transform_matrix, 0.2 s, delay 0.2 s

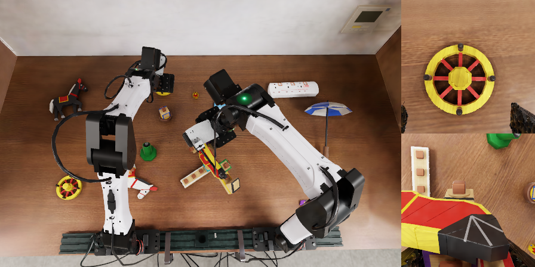R 284 3 204, 3 40 -91, 82 51 25, 47. L 565 165 75, 53 -6 -84, -10 -99 1, 81. Camera 14 29 860, 39 -2 -92, -2 -100 1
right matrix: -0.571 0.820 0.029 0.284 0.757 0.513 0.404 0.003 0.317 0.252 -0.914 0.204; gripper: 0.047
left matrix: 0.840 -0.101 0.533 0.565 -0.080 -0.995 -0.062 0.165 0.537 0.009 -0.844 0.075; gripper: 0.081

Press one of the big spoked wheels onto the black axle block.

right matrix: -0.572 0.820 0.028 0.284 0.756 0.514 0.404 0.003 0.317 0.253 -0.914 0.204; gripper: 0.001
left matrix: 0.843 -0.102 0.529 0.573 -0.083 -0.995 -0.060 0.163 0.532 0.007 -0.847 0.061; gripper: 0.082
